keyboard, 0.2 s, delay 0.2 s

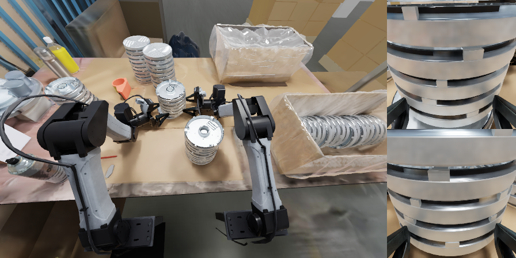R -27 505 479, -100 8 5, 5 -1 100, 82. L -149 503 438, 76 11 64, 64 0 -77, 84. Camera 548, 2 84 54, 100 -3 0

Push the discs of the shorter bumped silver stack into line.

R> d2 r1 w1 l2 z16 L> a6 r8 w4 i1 j2 z14
